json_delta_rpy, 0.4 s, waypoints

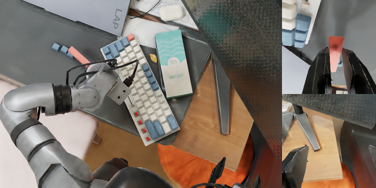R 234 -141 107, 95 15 -29, 15 -99 -2, 80. L 240 292 54, 17 39 -90, -98 12 -14, 16. Camera 85 35 978, 18 13 -97, 58 -81 0

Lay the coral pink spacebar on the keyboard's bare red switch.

{"right": {"position": {"x": 0.0, "y": -0.1, "z": 0.1}}, "left": {"position": {"x": -22.1, "y": -89.0, "z": 1.9}, "rotation": {"roll": 0.3, "pitch": -4.5, "yaw": -19.5}, "grip": 0.00}}
